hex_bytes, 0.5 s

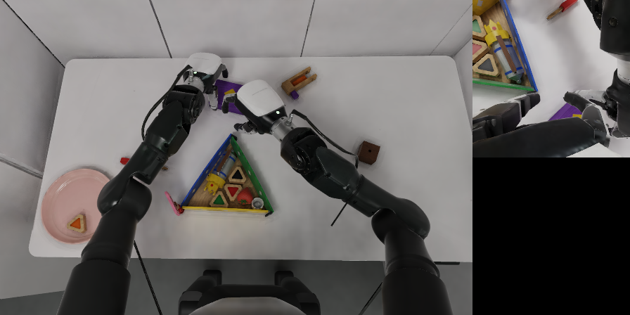R -34 729 342, -49 87 3, -55 -33 76, 33, tips -12 125 171, -9 181 168, -14 119 104, -35 126 109, -55 129 107. L -71 801 463, 16 98 -6, 28 1 96, 89, tips 4 95 177, 3 207 170, 10 120 106, 31 124 110, 49 127 105. Camera 849, -3 95 32, 100 3 0

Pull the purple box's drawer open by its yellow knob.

56B89086C74F93EC3A9628008008008008008008008008008008008008008008008068097FC7F77FC809000800800800800800800800800800800800800800800800
